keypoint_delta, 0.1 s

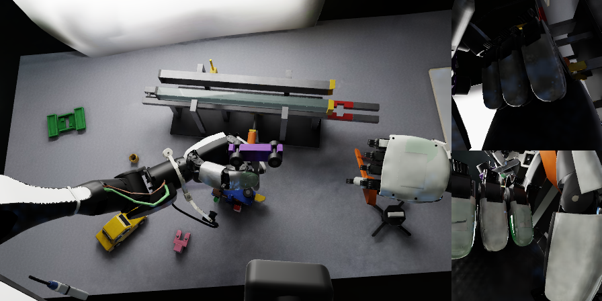R 176 681 135, -44 76 -48, 90 36 -25, 14, tips 48 92 67, 50 53 72, 23 76 8, 36 74 -7, 49 74 -22. L -16 653 153, 75 -66 -9, 53 51 68, 10, tips 27 -96 61, 26 -60 64, 13 -81 3, 28 -79 -10, 44 -78 -23. Camera 852, -10 95 29, 99 11 0

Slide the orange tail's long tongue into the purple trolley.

R516499509491484489464475491t500500500i500500500 L500500500495495493505505507t500500500i500500500r500500500
